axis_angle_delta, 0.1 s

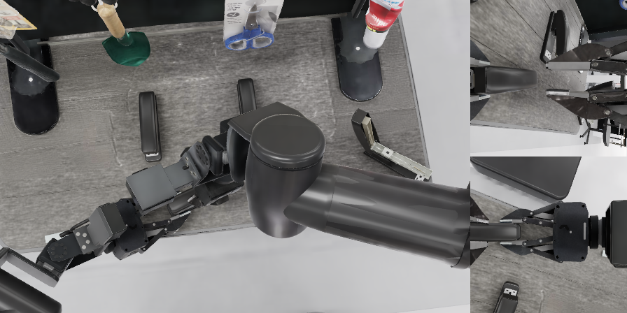R 408 31 106, -10 31 -94, 95 32 1, 21. L 393 71 21, 30 -85 -43, -94 -34 1, 29. Camera 291 -15 942, 19 -2 -98, -13 -99 0

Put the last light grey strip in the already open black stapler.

right position: -0.4 -3.9 -0.2; rotation: 0.50 0.18 -0.85 6.0; gripper: 5.6
left position: 0.5 0.8 3.4; rotation: -0.16 -0.34 0.93 3.1; gripper: 0.0
